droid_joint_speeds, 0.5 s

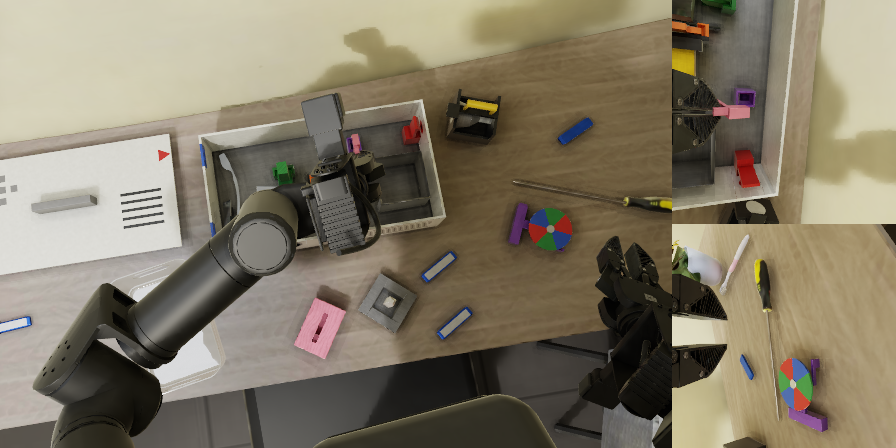R joints 104 -67 -38 -151 105 21 62, 241 -388 149, 62 -35 -71, 49 87 0, 24. L joints 144 158 123 -107 107 26 78, 440 -42 118, 46 -22 -86, 1 -97 26, 5. Camera 202 34 990, 16 -3 -99, -16 -99 0

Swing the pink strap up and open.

[0.00, 0.00, 0.00, 0.00, 0.00, 0.00, 0.00, 0.78, 0.01, -0.08, 0.02, -0.19, 0.08, 0.05, 0.10, 0.58]
